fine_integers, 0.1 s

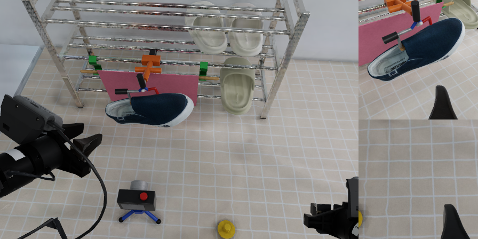R 212 -278 193, 57 2 -82, 3 -100 -1, 40. L 273 208 324, 76 -41 -50, -47 -88 1, 40. Camera 10 11 764, 58 5 -81, 8 -100 0
21164,-27825,19289,-29837,-435,-9319,4032,27264,20830,32442,24478,-6106,14063,3980

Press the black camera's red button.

done
